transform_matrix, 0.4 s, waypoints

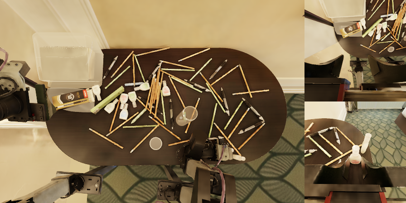R 194 -416 28, 8 -98 -17, -100 -9 2, 38. L 276 275 303, 47 -1 -88, 1 -100 2, 87. Camera 195 -85 822, 24 2 -97, 8 -100 0
right matrix: 0.030 -0.996 0.082 0.194 -0.166 -0.086 -0.982 -0.416 0.986 0.016 -0.168 0.028; gripper: 0.038
left matrix: 0.884 0.013 0.468 0.276 0.020 -1.000 -0.011 0.275 0.468 0.019 -0.884 0.303; gripper: 0.087

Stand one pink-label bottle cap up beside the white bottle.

right matrix: 0.038 -0.996 0.081 0.193 -0.167 -0.086 -0.982 -0.417 0.985 0.024 -0.170 0.026; gripper: 0.053
left matrix: 0.884 0.012 0.468 0.276 0.020 -1.000 -0.011 0.275 0.467 0.019 -0.884 0.303
